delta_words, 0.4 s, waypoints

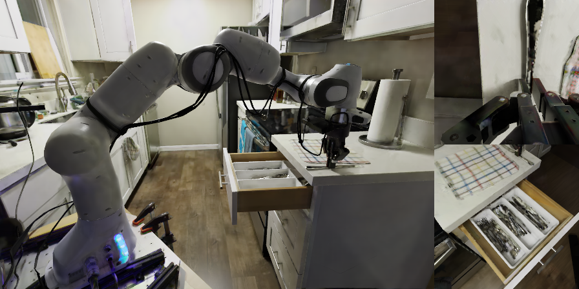R 413 349 705, 0 100 2, -6 -2 100, 11. Camera 367, -1 35 94, 100 2 0

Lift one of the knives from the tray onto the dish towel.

R right 1 up 2 away 4 tipnear 1 close 11
